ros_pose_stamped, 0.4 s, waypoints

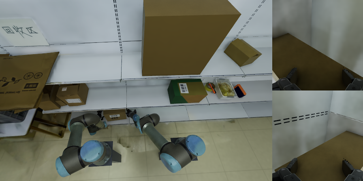R 576 171 206, 63 47 -62, -68 -5 -73, 88. L 549 469 205, 67 -49 -56, 67 6 74, 88. Camera -87 43 1757, 53 -2 -85, -5 -100 -1
right_pose: {position: {x: 0.5762, y: 0.1711, z: 0.2058}, orientation: {x: -0.716, y: 0.546, z: -0.118, w: 0.419}}
right_gripper: {position: 0.0876}
left_pose: {position: {x: 0.5491, y: 0.4695, z: 0.2051}, orientation: {x: 0.677, y: 0.568, z: 0.113, w: 0.453}}
left_gripper: {position: 0.0876}

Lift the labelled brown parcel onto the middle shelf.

right_pose: {position: {x: 0.5761, y: 0.1767, z: 0.2064}, orientation: {x: -0.717, y: 0.545, z: -0.117, w: 0.418}}
left_pose: {position: {x: 0.5506, y: 0.4654, z: 0.2056}, orientation: {x: 0.678, y: 0.567, z: 0.113, w: 0.454}}
